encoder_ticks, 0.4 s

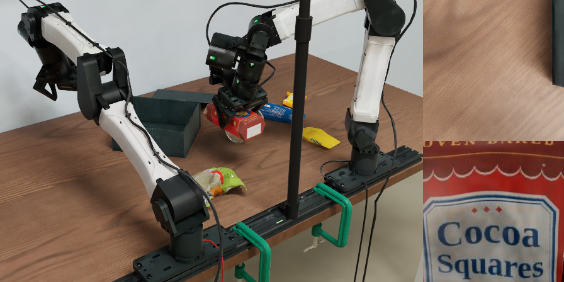R joints 48 87 63 -52 15 44, 239 -50 133, 34 -1 -94, 4 -100 2, 73. L joints 5 153 166 -88 20 50, 542 237 157, 28 -31 -91, -75 -66 0, 91. Camera -642 653 696, 71 -51 -49, -59 -81 0
2598,3037,2765,1452,2216,2545,73,2105,3788,3936,1046,2276,2621,91

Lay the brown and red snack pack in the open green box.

2522,3153,2889,1504,2154,2328,71,2105,3788,3936,1046,2276,2621,91
